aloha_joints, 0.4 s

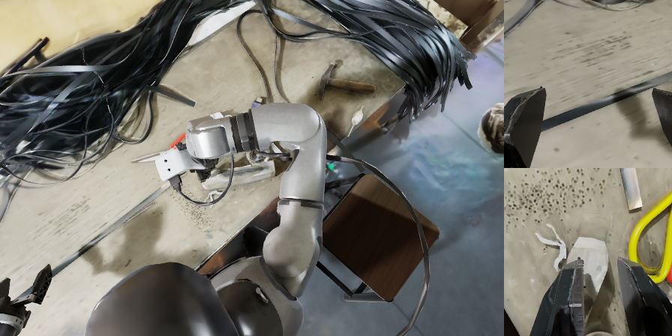R joints -89 -64 73 -18 59 68 37, 260 -112 72, 3 22 -97, 97 -26 -3, 24. L joints -19 51 32 -24 6 81 -74, 290 276 116, 71 -33 -62, -36 -93 9, 80. Camera 49 -93 711, 22 -18 -96, -63 -77 0
[-0.334, 0.893, 0.556, -0.414, 0.096, 1.407, -1.296, 1.00, -1.555, -1.124, 1.266, -0.313, 1.033, 1.178, 0.645, 0.30]

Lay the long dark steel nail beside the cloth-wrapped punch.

[-0.334, 0.893, 0.556, -0.414, 0.096, 1.407, -1.296, 1.00, -1.553, -0.926, 1.232, -0.196, 1.040, 1.135, 0.594, 0.31]
